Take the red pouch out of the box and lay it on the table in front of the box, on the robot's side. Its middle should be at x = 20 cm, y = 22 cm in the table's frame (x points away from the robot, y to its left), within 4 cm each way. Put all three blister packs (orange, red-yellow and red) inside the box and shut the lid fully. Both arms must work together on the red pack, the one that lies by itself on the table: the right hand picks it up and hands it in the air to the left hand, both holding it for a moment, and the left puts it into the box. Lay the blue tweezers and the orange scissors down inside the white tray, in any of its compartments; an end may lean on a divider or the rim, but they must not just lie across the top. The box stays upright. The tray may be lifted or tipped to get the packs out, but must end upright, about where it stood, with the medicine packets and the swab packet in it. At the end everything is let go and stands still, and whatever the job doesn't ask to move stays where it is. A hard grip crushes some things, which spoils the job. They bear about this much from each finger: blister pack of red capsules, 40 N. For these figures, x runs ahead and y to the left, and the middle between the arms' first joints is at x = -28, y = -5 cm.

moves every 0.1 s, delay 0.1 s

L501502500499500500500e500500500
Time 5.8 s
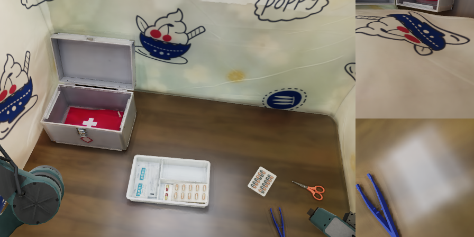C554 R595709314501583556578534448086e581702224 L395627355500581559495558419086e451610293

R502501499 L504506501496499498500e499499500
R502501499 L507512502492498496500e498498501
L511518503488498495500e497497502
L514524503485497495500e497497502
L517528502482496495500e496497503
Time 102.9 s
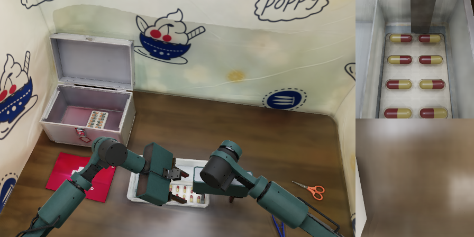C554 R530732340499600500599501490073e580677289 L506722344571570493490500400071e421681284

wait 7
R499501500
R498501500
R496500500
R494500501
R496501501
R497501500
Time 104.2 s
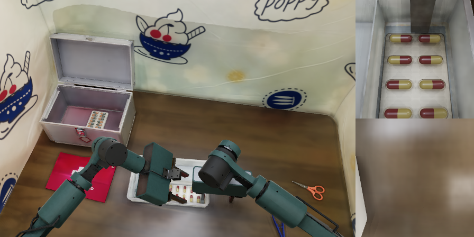C554 R529732340500600500599500490073e579676289 L506722344571570493490500400071e421681284

R498497500500500502500
R498493500
R497489500500500504500
R496487500501500507500
R495486500501500510500
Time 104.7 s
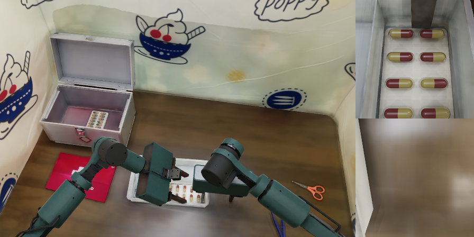C554 R529729340496600500599504489073e581677289 L506722344571570493490500400071e421681284

R494486500501500512500
R492486501501500513500
R490487500501500514500
R489488500500500514500
R489489500500500513500
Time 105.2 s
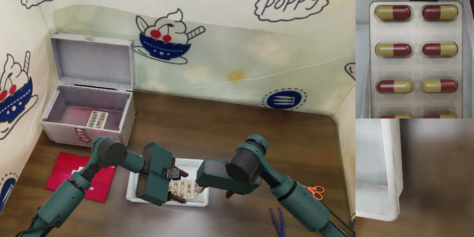C554 R526722340477597503597524490072e587679286 L506722344571570493490500400071e421681284

R493494500500500507500
R497499500
R498500500
R498500499
R498500499
R498500500
R498500500
R498500500
R498499500 L500501500500500500495
R498500499 L500501500500500500495
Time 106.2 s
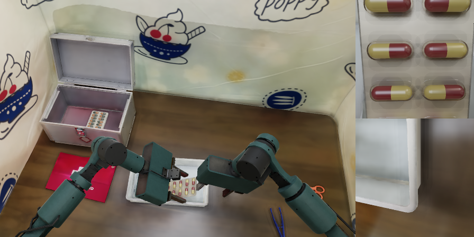C554 R524719341466594503593534490072e589681285 L506722344571570493491500400071e421681285

R498500499 L500501500500500500489
R498500500 L500501500500500500489
R498500500 L500501500500500500489
L499501500500500500489
L499500500501500500489
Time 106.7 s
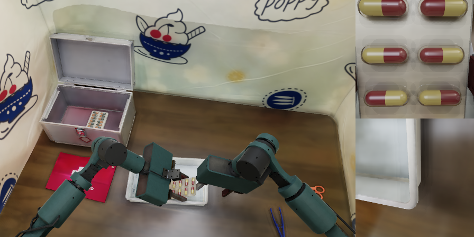C554 R524719341466594503593534490073e589681285 L506722344571570493490499400057e421681284

L500500500501500500489
L500500500500500500495
L500500500500500500495
L500500500500500500495
L500501500500500501505
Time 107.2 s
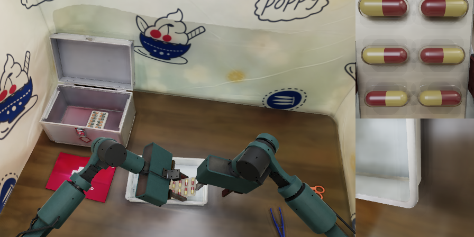C554 R524719341466594503593534490073e589681285 L506722344571570493491500400057e421681284

hold
hold
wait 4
R501493499500500500494 L500492500
R503485499500500500494 L500485500
R508472499501500500488 L500472500
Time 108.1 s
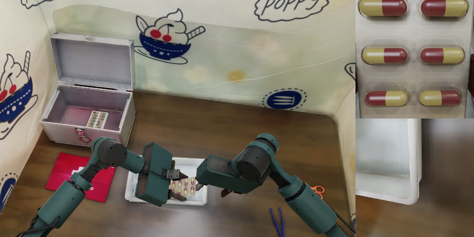C554 R523717340465594503593535490069e589680286 L506720344570571493491500400057e421680285

R512462500501500501488 L500462500
R514459500500499500488 L500458501
R513459500500500500488 L500458501
R513458500500500500488 L500458501
R513458500500500500493 L500458500
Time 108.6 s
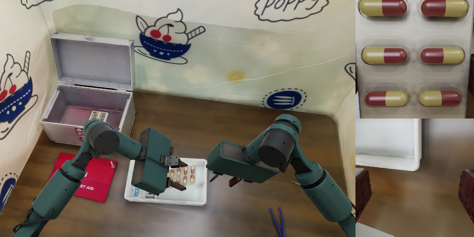C554 R530698339465594503593535490047e591675291 L505701344570571494491500400057e421677288

R507476500 L501475500
R501493501 L501492501
R500500500
hold
hold
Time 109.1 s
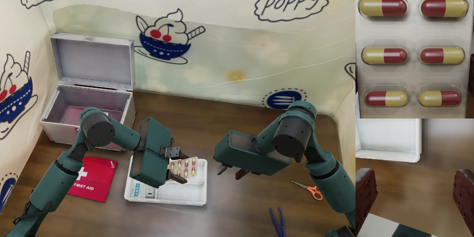C554 R532689339465594503593535490042e591670295 L505692344570571494491500400057e422674292

L497500505499498500500e499499501
L487502519498492503500e498496505
L474504536497484507500e497492509
L460503551495476510500e496488513
L448501560494470511500e496484517
L438498565494466511500e495482518
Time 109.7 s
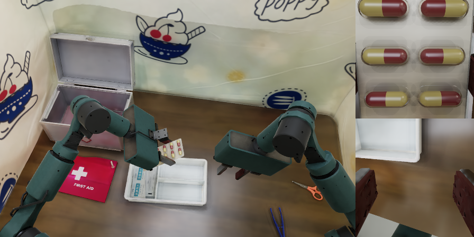C554 R532689339465594503593535490042e591670295 L493694361562578508520494402057e421670296

L431495564494462511500e494479519
L426490560495460510500e494478519
L425486553496461509500e494477518
L427482544497463507500e495476517
L433480535498465506500e496477515
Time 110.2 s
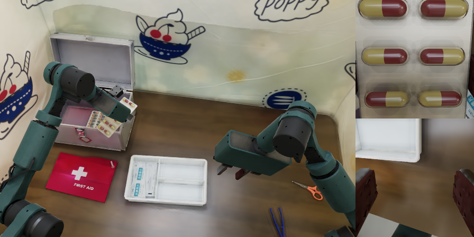C554 R532689339465594503593535490042e591670295 L460692391534589531576494435057e419660305

L442481527499469505500e496478513
L453482520500475503500e496482511
L465486513500482502500e497486508
L480491507500490502500e499491505
L493496503500496501500e500496502
